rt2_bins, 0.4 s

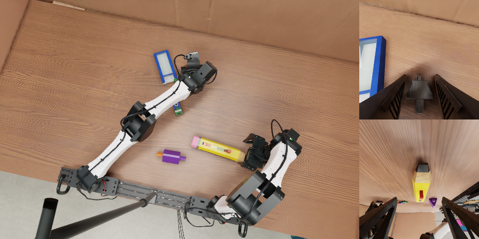R 238 -310 87, 4 47 -88, -100 10 0, 85. L 573 -34 17, 67 23 -71, 33 -95 0, 53. Camera 55 -100 1172, 23 5 -97, 21 -98 0

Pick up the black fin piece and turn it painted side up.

0 144 164 140 127 79 134 161 128 128 136 128 128 128 198
